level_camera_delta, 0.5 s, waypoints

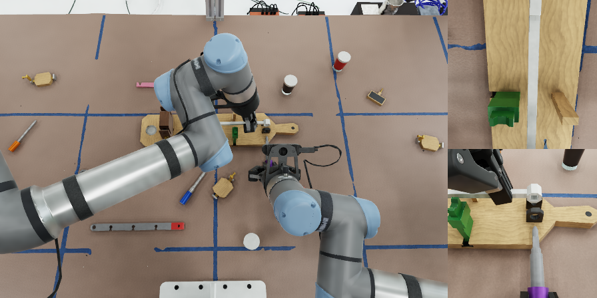R 140 779 242, 0 84 55, 100 -1 2, 22. L 94 745 363, 28 96 0, -2 0 100, 8. Camera 813, 1 94 35, 100 -2 0

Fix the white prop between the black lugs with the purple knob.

R500500500500500500478 L503508499500501500492
